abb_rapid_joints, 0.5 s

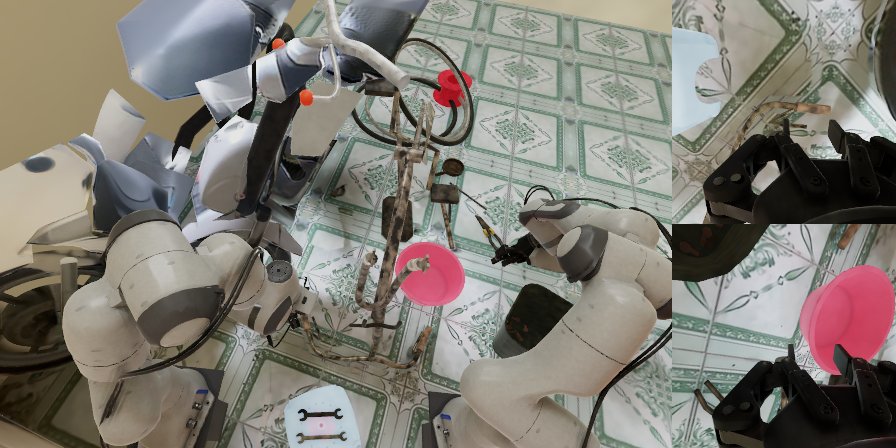R joints -33 44 8 -105 20 134 -50, 539 -586 249, -5 40 -91, -10 91 41, 49. L joints -56 20 5 -156 -31 175 39, 266 132 259, 0 0 -100, 88 48 0, 48. Camera -92 -25 1395, 54 3 -84, 9 -100 2
T_ROB_R: MoveAbsJ [-33.1,43.8,7.7,-105.4,19.6,134.3,-50.1], vmax, fine, tool0;
T_ROB_R: g_MoveTo 48.6;
T_ROB_L: MoveAbsJ [-56.2,19.9,4.7,-156.0,-30.8,175.3,38.8], vmax, fine, tool0;
T_ROB_L: g_MoveTo 48.3;

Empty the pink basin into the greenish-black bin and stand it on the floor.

T_ROB_R: MoveAbsJ [-36.0,23.0,3.8,-124.9,15.8,136.1,-52.9], vmax, fine, tool0;
T_ROB_R: g_MoveTo 48.1;
T_ROB_L: g_MoveTo 48.0;
